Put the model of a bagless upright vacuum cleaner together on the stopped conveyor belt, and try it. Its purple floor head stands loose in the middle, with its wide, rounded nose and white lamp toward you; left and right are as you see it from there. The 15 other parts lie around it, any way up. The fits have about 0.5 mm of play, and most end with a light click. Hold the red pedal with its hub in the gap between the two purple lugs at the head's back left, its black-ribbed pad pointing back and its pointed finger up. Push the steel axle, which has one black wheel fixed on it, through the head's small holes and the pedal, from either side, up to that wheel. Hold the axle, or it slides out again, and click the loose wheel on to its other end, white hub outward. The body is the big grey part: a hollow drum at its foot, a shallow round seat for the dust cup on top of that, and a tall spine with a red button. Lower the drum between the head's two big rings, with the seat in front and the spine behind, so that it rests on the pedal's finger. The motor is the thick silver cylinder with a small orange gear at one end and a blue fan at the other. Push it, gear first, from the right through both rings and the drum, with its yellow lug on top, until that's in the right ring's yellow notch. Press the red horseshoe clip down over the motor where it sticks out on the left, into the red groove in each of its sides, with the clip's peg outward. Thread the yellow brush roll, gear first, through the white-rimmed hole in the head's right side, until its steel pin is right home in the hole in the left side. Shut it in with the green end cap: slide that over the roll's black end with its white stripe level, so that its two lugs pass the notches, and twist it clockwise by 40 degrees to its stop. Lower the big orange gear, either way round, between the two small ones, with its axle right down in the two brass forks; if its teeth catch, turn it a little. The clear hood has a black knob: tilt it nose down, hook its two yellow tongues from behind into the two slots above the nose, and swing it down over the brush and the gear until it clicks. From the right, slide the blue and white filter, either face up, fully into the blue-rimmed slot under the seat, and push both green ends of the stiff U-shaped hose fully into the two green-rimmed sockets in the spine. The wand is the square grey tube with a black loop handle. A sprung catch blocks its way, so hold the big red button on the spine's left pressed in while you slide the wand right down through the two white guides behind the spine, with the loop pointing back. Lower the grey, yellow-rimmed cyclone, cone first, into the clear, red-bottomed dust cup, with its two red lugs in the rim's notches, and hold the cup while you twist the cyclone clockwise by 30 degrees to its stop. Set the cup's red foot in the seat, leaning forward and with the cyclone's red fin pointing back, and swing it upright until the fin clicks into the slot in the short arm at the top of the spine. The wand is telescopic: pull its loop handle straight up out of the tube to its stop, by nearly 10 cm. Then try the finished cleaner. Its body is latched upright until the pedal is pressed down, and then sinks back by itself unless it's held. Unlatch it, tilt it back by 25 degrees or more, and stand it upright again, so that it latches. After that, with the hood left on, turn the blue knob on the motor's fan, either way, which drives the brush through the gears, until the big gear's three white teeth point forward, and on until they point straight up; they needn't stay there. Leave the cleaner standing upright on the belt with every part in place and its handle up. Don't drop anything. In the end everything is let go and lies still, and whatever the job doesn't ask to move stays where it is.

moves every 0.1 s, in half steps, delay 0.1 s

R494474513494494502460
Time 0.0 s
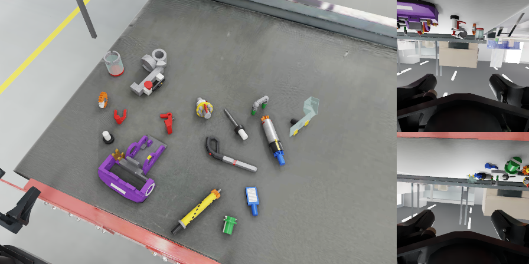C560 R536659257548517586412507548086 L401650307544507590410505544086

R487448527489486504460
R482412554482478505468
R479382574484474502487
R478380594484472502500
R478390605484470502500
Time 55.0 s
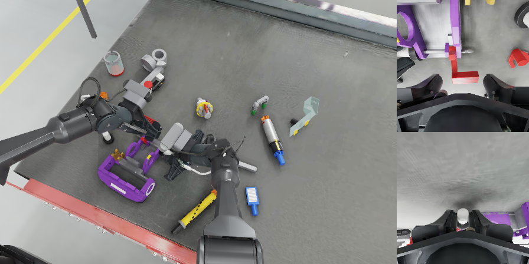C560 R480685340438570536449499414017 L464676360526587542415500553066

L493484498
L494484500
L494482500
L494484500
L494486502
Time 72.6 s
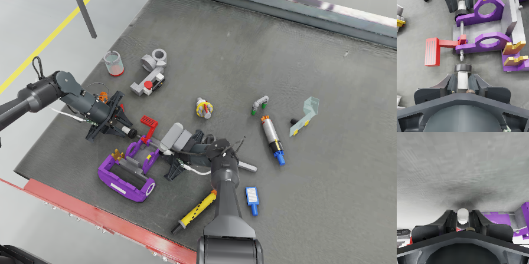C560 R480685340438570536449499414017 L448683359556583493451526417016

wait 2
L506498498
L511500496
L513500495
L516500492
L515500490
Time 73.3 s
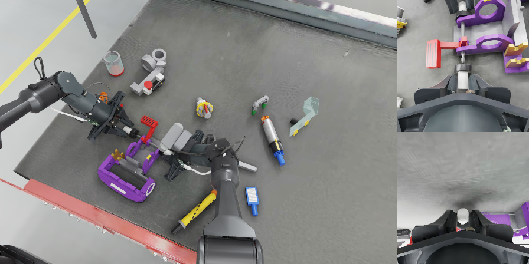C560 R480685340438570536449499414017 L449683359556583493450527417016

L514500491
L515500488
L515500488
L515500488
L500500500500500500490
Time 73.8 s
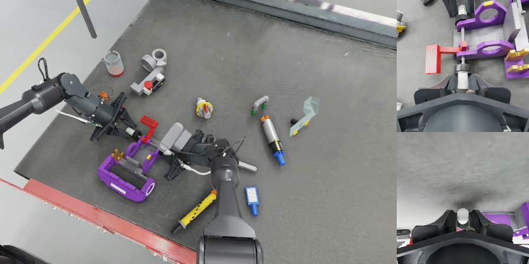C560 R480685340438570536449499414017 L451683358556583493450527418016

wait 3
L506498498500498500490
L511498494500496500490
L511498494
L515498490
L500500500500500500490
hold
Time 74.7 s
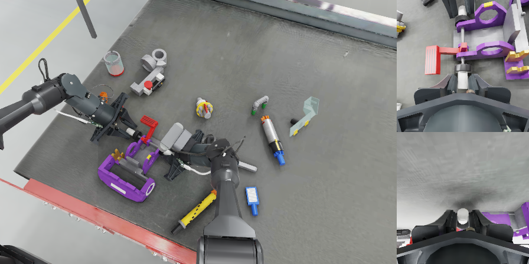C560 R480685340438570536449499414017 L451683357556583493450527418016

hold
L497500503
R496498500 L503498501
R494496500 L505498496499498498490
R490494502501500502490 L509498495
R487492501 L512496491497498497490
R484492502501500504490 L514496486
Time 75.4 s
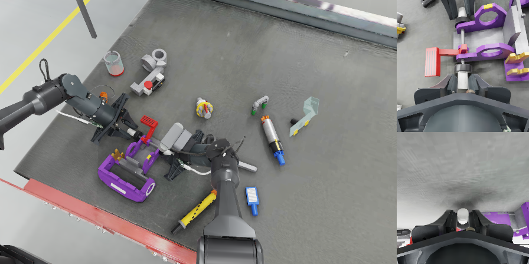C560 R480685340438570536449499414017 L452683357556583493450527418016

R481490501 L516496485
R477488502502500506490 L520494484497500497490
R475486503500498506490 L523494481
R475486503500498506490 L522492479494500496490
R477486502500498506490 L522492479494500496490
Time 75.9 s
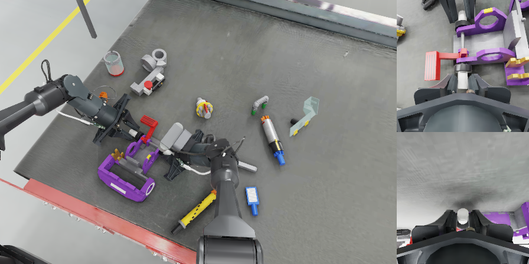C560 R480685341438570536449499414017 L454683356557582492450527418016

R478488500500500506490 L520492480494500496490
R478486500502500506490 L523490476494500496490
R478488500 L527490475492500497490
R478488500 L530490472492500495490
R478488500 L535488468492502495490
R478488500 L538488464492502495490
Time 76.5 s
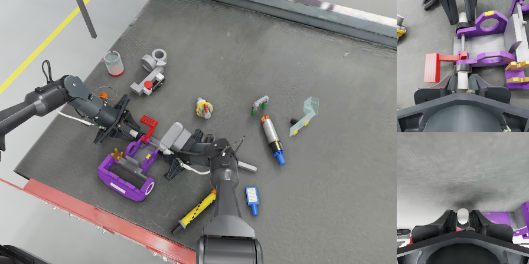C560 R480685341438570536449499414017 L454683356557582492451526417016

R480488499 L536488465493502494490
R478488500 L536488465493504494490
R478488500 L536488465493504494490
R478488500 L536488465493504494490
R478488500 L536488465493504494490
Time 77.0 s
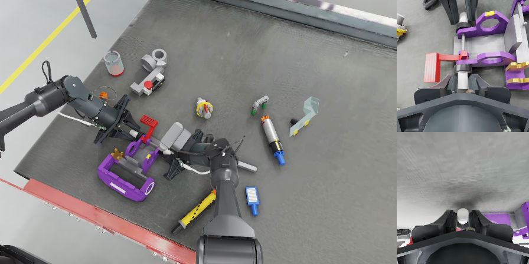C560 R480685341438570536449498414017 L454683356557582493452526416016

R480488499 L536488465492506495490
R480488499 L536488465492506495490
R478488500 L536488465493506494490
R478488500 L536488465492506495490
R480488499 L536488465492506495490
R492496497499498503518 L526488473494504496519
R504502494499498498518 L516490481497504499519
R502500495499500498515 L516490481497504497515
R509502496 L505492490
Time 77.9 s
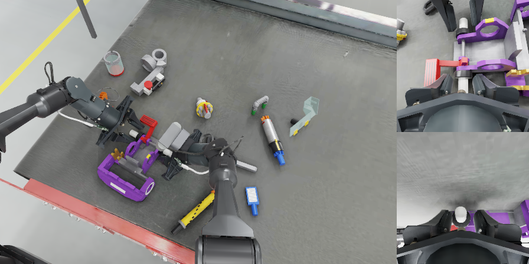C560 R478685341437569536449498414033 L456683354558581492452526417032

R516496492 L495484493
R525488488 L486476492
R530482484 L483470494
R533482481 L480464493
R532488482 L477470500499500503500
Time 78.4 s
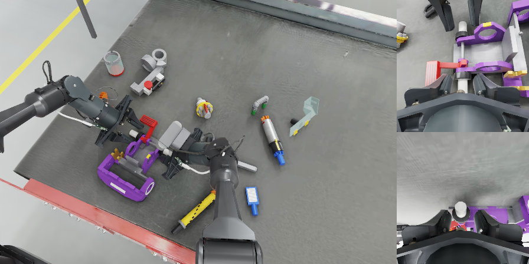C560 R479682340437569537449499414034 L455681354559581491451526417033

R526496484 L475478503
R522500485 L476486505500498504500
R520502486 L477490502
R521502488 L480490503501498504500
R521500488 L480490503
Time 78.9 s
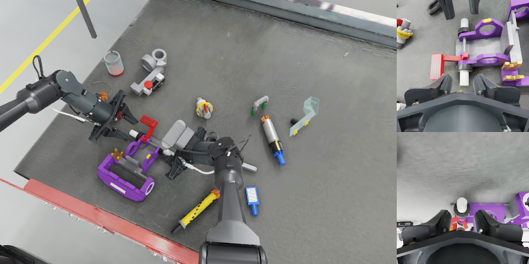C560 R481679339437569537449499414034 L452678356558581493452527416033

R519502488 L482490503
R517502489 L487492499
R516504492 L490492495
R516504492 L493492494
R516504492 L493494492
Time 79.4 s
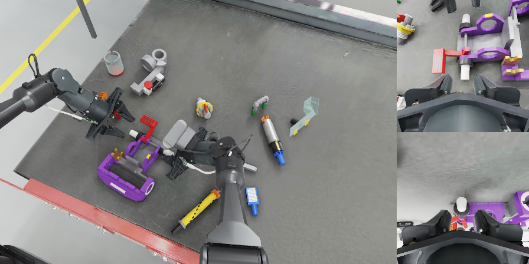C560 R482679339437569536449498414034 L450678358558581494453527416033

R516504492 L495492493
R514506492 L495494493
R509506495 L495494493
R503504497 L497496497
hold
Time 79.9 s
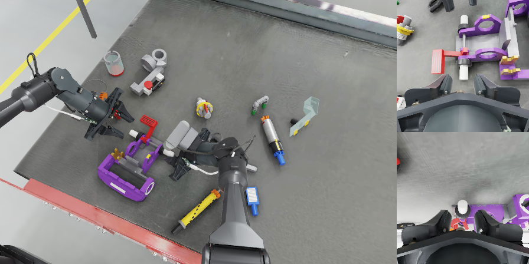C560 R484679338438570536448498414034 L449677357557582493452527416033

hold
hold
hold
R513494489503508501500 L501494502504500500531
R525486476503516501500 L500488504509502501531
R545478466505530502500 L498480507515506501518
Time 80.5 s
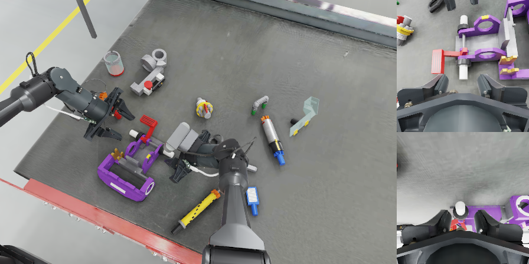C560 R485679336439570536448498415034 L449676357557582494452527417054

R557470463507538502500 L499478509517508500500
R564468459507542502500 L501478513522510500500
R565470458507544502500 L501480515522510500500
R550480473505532502500 L501486513518508502500
R551484472505532502500 L501484515520510501500
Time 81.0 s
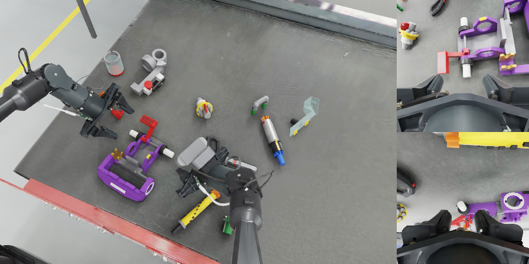C560 R495672326449568552429500430034 L448672358557582498448534421064

R556484466504536500500 L502480516522512500500
R547490471503530501500 L504482516522510500500
R553488469503534501500 L503478520526512501500
R559486463501538502500 L502474523531514503500
R551492470501532502500 L503478520527512503500
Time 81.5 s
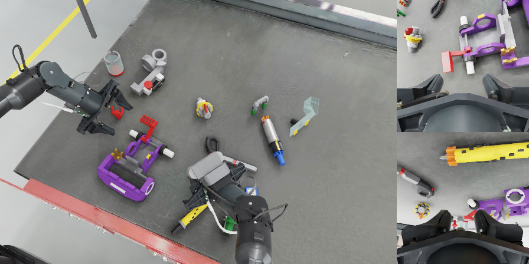C560 R504666317460565564416503445034 L447669359556583503443541429064

R554492469501534502500 L502472523529514504500
R559492463501536502500 L502470527534516504500
R551496470499532503500 L503474525531516503500
R556496468499534503500 L502470529536518504500
R563494463499538503500 L501468532539520507500
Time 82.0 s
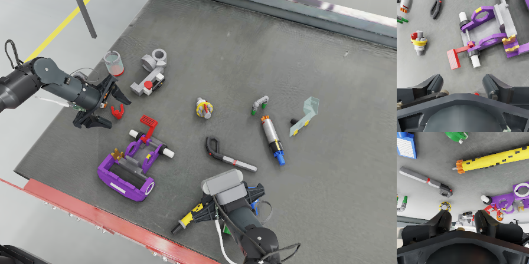C560 R514660308475562574406503466034 L446663362555583510434550443064

R557500470498532501500 L502472529534516506500
R560498467497534499500 L503470531537518507500
R567496462497536499500 L503470535541520508500
R561502470496532500500 L502474533537516507500
R565500469496534500500 L502472538540518509500
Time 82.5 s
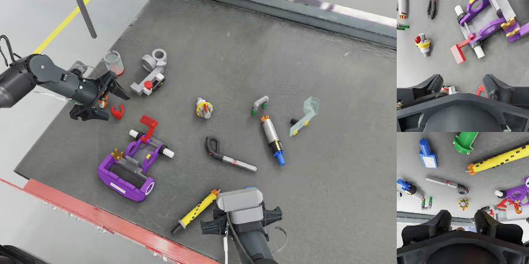C560 R523655299490559580401501487034 L445659365553583518426555462064

R571496462497538499500 L500472540540520510500
R563500470497534499500 L502474538538516509500
R569498467497538499500 L502474540538518511500
R576494465499540498500 L502474544541520512500
R570496471499536498500 L502478540538518509500
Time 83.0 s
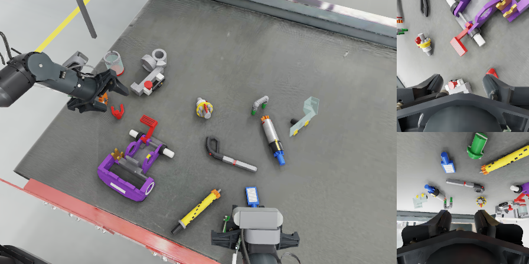C560 R530651291503558581400499504034 L445657368550583525419555480064

R576492469499538498500 L502480544539518513500
R580490463499540498500 L501484549542520514500
R570494471497534499500 L503484546537516514500
R567494473497532499500 L502488551540520515500
R568492472499532496500 L504494556541522519500
